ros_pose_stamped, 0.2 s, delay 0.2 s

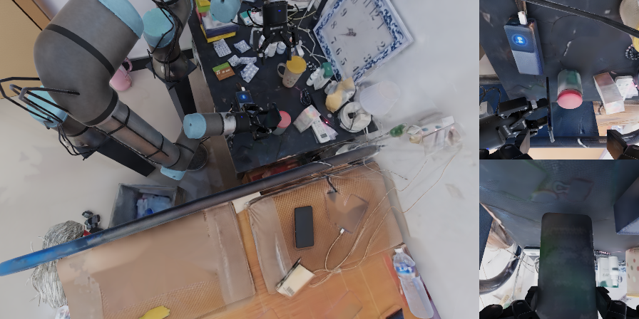R 514 278 305, 47 80 -37, -88 48 -6, 69. L 409 391 427, 60 -38 -71, 53 85 0, 87. Camera 623 -97 1041, -12 24 -96, 73 68 8
right_pose: {position: {x: 0.5140, y: 0.2780, z: 0.3054}, orientation: {x: -0.435, y: 0.704, z: 0.265, w: 0.494}}
right_gripper: {position: 0.0694}
left_pose: {position: {x: 0.4089, y: 0.3915, z: 0.4274}, orientation: {x: 0.256, y: 0.888, z: -0.105, w: 0.367}}
left_gripper: {position: 0.0875}

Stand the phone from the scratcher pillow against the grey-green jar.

right_pose: {position: {x: 0.5152, y: 0.2849, z: 0.2937}, orientation: {x: -0.435, y: 0.702, z: 0.265, w: 0.497}}
right_gripper: {position: 0.0295}
left_pose: {position: {x: 0.4090, y: 0.3915, z: 0.4276}, orientation: {x: 0.257, y: 0.888, z: -0.106, w: 0.367}}
left_gripper: {position: 0.0874}
